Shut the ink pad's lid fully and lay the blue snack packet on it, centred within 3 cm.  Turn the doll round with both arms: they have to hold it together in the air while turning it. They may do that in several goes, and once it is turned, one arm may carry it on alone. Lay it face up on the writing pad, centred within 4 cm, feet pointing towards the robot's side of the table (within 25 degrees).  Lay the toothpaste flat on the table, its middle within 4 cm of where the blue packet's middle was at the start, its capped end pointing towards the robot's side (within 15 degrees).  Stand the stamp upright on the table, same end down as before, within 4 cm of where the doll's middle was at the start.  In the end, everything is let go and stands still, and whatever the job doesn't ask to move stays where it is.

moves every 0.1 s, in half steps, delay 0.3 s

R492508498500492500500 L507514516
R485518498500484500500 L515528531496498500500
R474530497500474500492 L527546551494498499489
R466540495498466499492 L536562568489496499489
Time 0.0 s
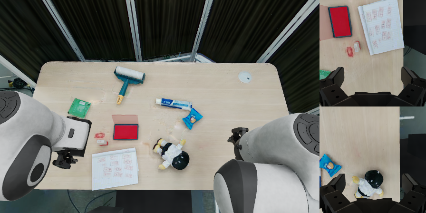C568 R558647266500600502493502400085e550566146 L434650274498600498492498400085e426564158

R462550490498464499493 L543572579487494499490
R462554490498462499495 L549576584485492498492
R464554491498462499495 L553576586486492497493
R464554491498462499495 L555574587486492497492
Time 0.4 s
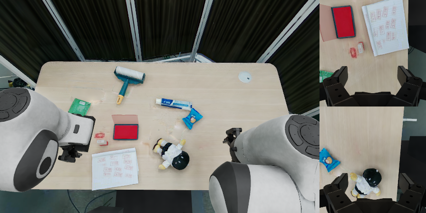C568 R554649266500600503503503400077e552566146 L436654279497600498491498400074e427562164

R464554491496462500495 L554574585487492495493
R463556493496460500495 L554572585487492495493
R464556494496460500495 L554572585487492495493
R463556496496460500495 L552572584487492495492
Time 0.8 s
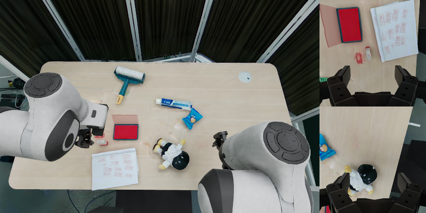C568 R549655265500600503521503402072e554566146 L441664289496600494493493400067e429558182

R464556494496462500495 L554572585489490496492
R464556494496462498495 L554574585489490496493
R464556494496462498494 L555574583489490496492
R464556494496460498494 L555576583489492496493
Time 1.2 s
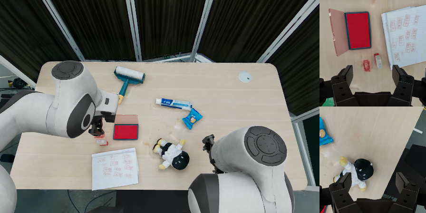C568 R544660264499600502538502408065e556565148 L446672300497599489495489401056e431558200

R467556493496462498495 L551572581489492496493
R476546494496470498500 L542558564491492495500
R476544494496472498495 L538552555491492495495
R478542495496472498495 L536544547493492496495
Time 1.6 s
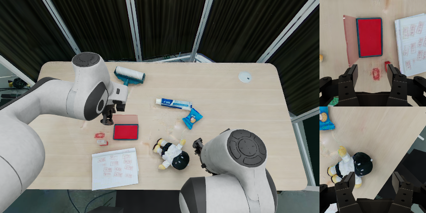C568 R538666264499600502554502416057e558564151 L451681310497599484497484401045e433561216

R478542495496472498495 L532538541493492496495
R481542494496474498500 L533532536493492496500
R485538494496478498500 L530528528493494496500
R487534495496480498500 L524522518493494496500
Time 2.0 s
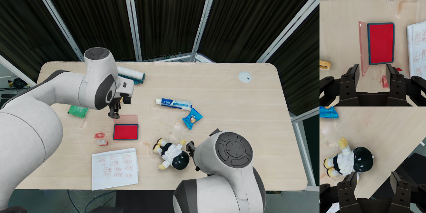C568 R534670263499600502565502424052e559562154 L455689319498598482498482402040e434566228

R487532495496482498500 L520516509495494497500
R487532495498482499500 L517510502495494497500
R487532495498482499500 L514508499495494497500
R488534493498480499500 L514506499495494497500
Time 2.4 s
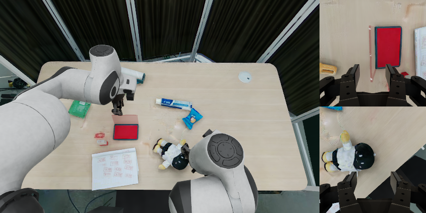C568 R532673263499600501571501430052e559562156 L457691322499598481499481402040e435569233

R490532492496484498500 L514506499495494497500
R494526494496488498500 L515506497495494497500
R497522496496492498500 L514508496495494497500
R501518498498494499500 L514508496495496497500
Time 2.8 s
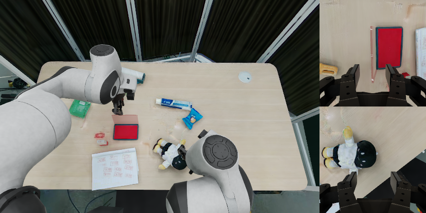C568 R529675263499600501576501435052e560561158 L457691323499598481499481402040e435569233

R501518498498494499500 L514508496495496497500
R502516496498494499500 L514508496495496497500
R502518496496494498500 L514508496495496497500
R502518496496494498500 L514508496495496497500
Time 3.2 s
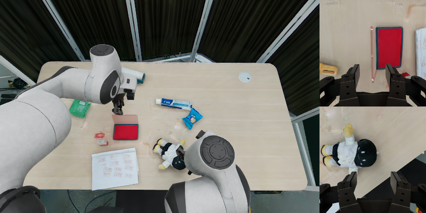C568 R529676262499600501577501436052e560561159 L457691323499598481499481402040e435569233

R502518496 L513508498494496499500
R502516496 L509506500
R502516496 L505504503
R502516496 L503502504
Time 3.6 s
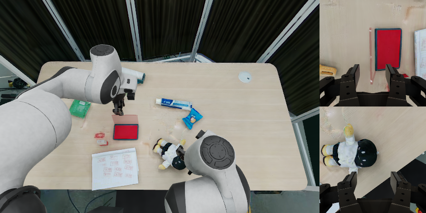C568 R529676262499600501577501437052e560561159 L458692322500598480500480402040e435569233

R502516496
R502516496
R502514496
R503512499
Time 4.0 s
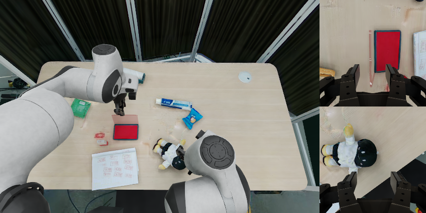C568 R529676262499600501578501437052e560561160 L459692322500598479500479402040e436570235

R502508501
hold
hold
hold
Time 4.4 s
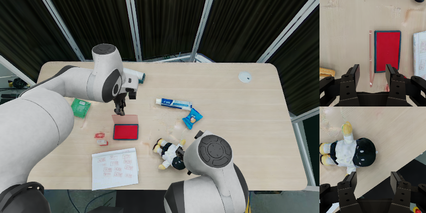C568 R529678262500600499579500438052e559560161 L459692322500598478501478402040e436570235

hold
L498520499
L497538496
L497558494503498499493
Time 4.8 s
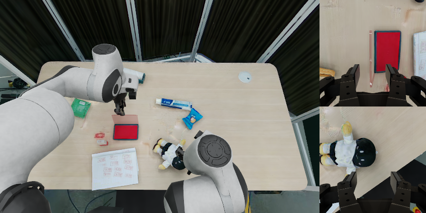C568 R529678262500600499579499438052e559560161 L459692322500598478501478402040e436570235

L498570492503498499493
L497570489504498500491
L496562486
L498552487504500500495
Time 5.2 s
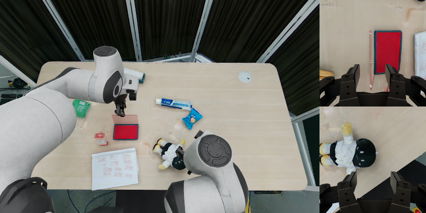C568 R529678262500600500579500439052e559560161 L459698322500597477501477403033e436572237

L498546487
L498530492507502499485
L498520495509502500488
L498508495518502501484
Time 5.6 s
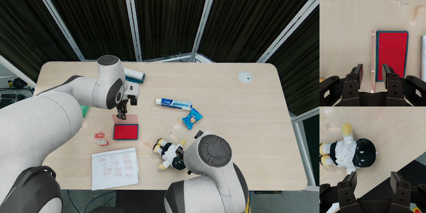C568 R529678262500600500579500439052e559560161 L458706320500597477502477403029e436574240

L497498494527502501495
L495492484536502501495
L492482468542502503500
L489474457545502505500
